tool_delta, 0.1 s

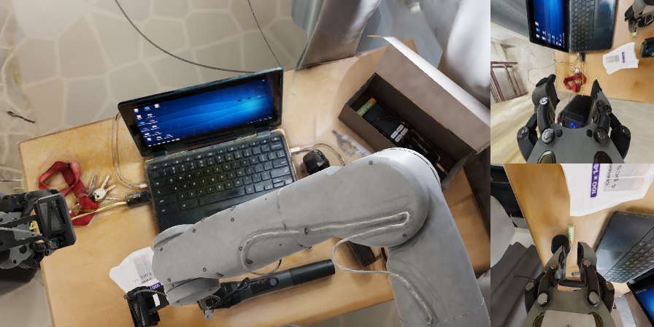R -82 1037 30, 1 100 -10, -36 9 93, 24. L -289 828 125, 42 79 45, 25 38 -89, 62. Camera 1104, 0 97 25, 100 0 0

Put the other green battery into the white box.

R504501508499499499501 L500500500500500500499
